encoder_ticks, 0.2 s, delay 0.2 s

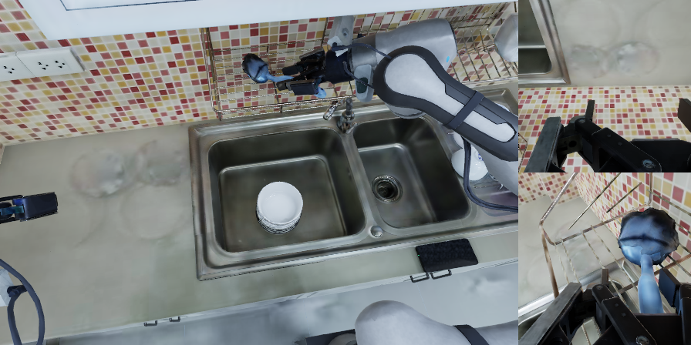R joints -83 75 91 -117 -24 138 128, 641 -182 309, 29 83 -48, 89 -41 -17, 56. L joints 4 -62 6 -159 1 127 8, 354 302 401, 49 0 -87, 0 100 0, 87. Camera 128 -44 863, 44 -7 -90, -15 -99 0
1099,2906,3086,714,1769,3616,3502,56,2095,1344,2117,238,2059,3490,2141,87

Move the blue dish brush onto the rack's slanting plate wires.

1102,2884,3074,721,1755,3616,3506,56,2095,1344,2117,238,2059,3490,2141,88
